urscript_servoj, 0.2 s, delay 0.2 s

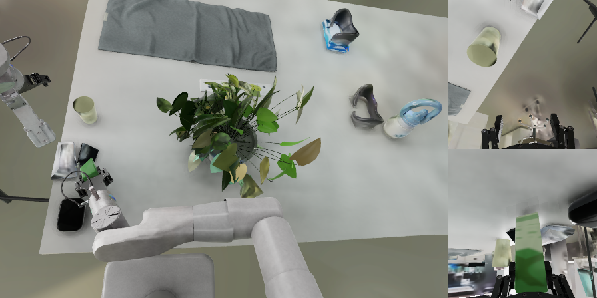R joints 57 0 -93 -90 -89 -15 64, 406 188 91, 66 39 -64, -51 86 0, 41. L joints -114 43 126 -76 15 -19 -57, 597 331 215, 45 16 -88, -50 86 -10, 69. Camera 153 -17 874, 39 -20 -90, -6 -98 19
servoj([0.9912, -0.0063, -1.6221, -1.5641, -1.5481, -0.2700, 1.1128]) # right
rq_move(107) # right
servoj([-1.9818, 0.7571, 2.1905, -1.3312, 0.2606, -0.3347, -0.9940]) # left
rq_move(2) # left

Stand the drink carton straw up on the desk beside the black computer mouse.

servoj([0.9804, -0.0109, -1.6331, -1.5454, -1.5587, -0.2589, 1.0971]) # right
rq_move(131) # right
